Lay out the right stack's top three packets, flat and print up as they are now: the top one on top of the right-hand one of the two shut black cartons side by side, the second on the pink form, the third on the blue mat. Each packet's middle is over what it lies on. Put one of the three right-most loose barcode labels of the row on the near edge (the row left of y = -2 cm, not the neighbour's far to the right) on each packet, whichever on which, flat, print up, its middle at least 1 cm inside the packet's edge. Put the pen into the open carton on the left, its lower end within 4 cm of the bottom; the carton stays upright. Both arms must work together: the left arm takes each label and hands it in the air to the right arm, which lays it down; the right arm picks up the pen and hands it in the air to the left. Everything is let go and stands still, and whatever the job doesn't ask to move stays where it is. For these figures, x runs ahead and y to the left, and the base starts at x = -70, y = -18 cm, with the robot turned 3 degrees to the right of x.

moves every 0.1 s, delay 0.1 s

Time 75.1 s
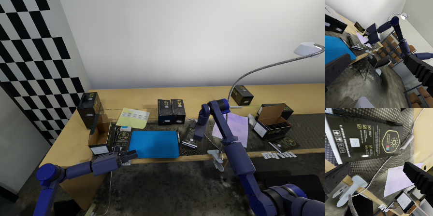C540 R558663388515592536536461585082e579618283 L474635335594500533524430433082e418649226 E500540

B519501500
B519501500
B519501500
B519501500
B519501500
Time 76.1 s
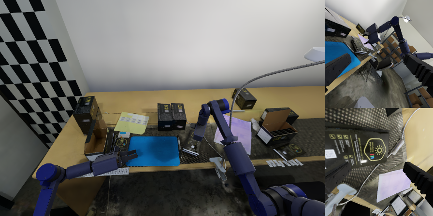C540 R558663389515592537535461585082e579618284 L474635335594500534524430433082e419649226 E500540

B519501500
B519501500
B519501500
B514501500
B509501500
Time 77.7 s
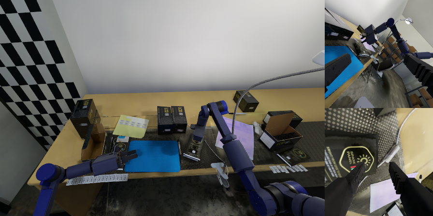C540 R557670391514592535535462586033e577617284 L472636333594500534524430433082e417650224 E500540

R503509509500500500480
R503509508500500500481
R503509508500500500488
R503511507
R502512506
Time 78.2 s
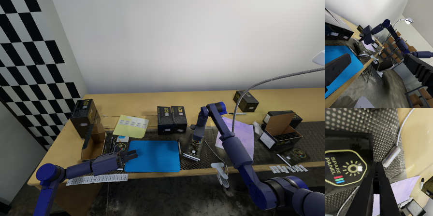C540 R558676395514593535535462586000e577614287 L472636333594500534524430433082e417650224 E500540

R500511501
R499509496
R497505492
R495501488
R495500487
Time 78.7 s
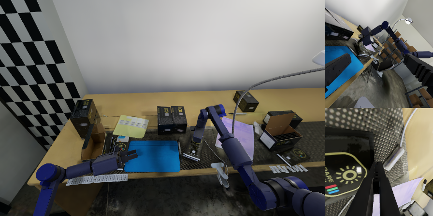C540 R558678395514592536535462585000e577614286 L472636333594500534524430433082e417650224 E500540

R495501487
R495500487
R495500487
R495500487
R495500488
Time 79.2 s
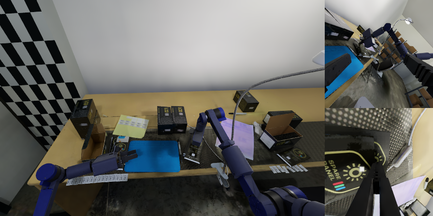C540 R556678388514592536535462585000e577620281 L472636333594500534524430433082e417650224 E500540

R497500493
R497500493
R496500491
R496501492
R499496497
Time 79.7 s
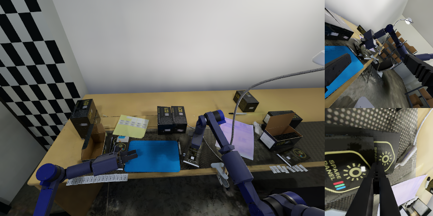C540 R554678384514592536535462585000e577623278 L472636333594500534524430433082e417650224 E500540

R501492502
R501490503
R501491501
R500490500
R499490499
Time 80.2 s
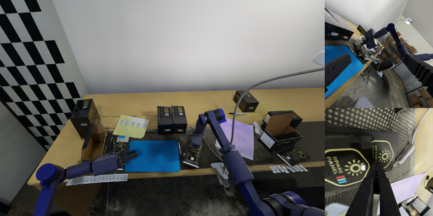C540 R554675383514592535535462586000e577623278 L472636333594500534524430433082e417650224 E500540

R499489499
R500489499
R500494500
hold
hold
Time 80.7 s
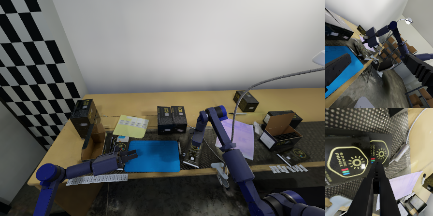C540 R554670383514592535535462585000e577623278 L472636333594500534524430433082e417650224 E500540

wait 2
R501500499501500499500e501502499
R503500498503501496500e504504497
R506499496505502493500e507507495
R507497493508502489500e511510492
R507497490510502487500e514512489
